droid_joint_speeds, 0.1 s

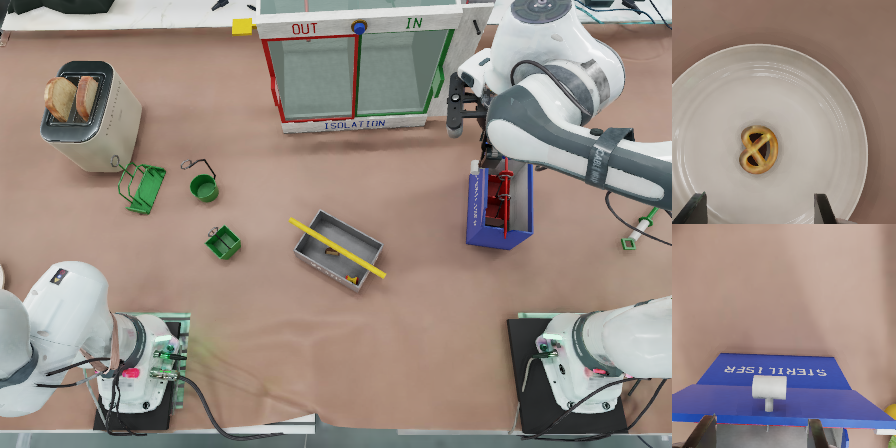R joints 14 -16 22 -129 0 110 -45, 364 -267 305, -2 -14 -99, 99 -15 0, 55. L joints 71 -1 6 -152 -26 160 66, 115 970 105, 18 13 -98, 56 -83 0, 63. Camera -50 34 1037, 33 1 -94, -1 -100 -1

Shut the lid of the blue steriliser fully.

[0.00, 0.00, 0.00, 0.00, 0.00, 0.00, 0.00, 0.34, 0.01, -0.01, -0.01, 0.00, 0.01, -0.01, 0.00, 0.24]
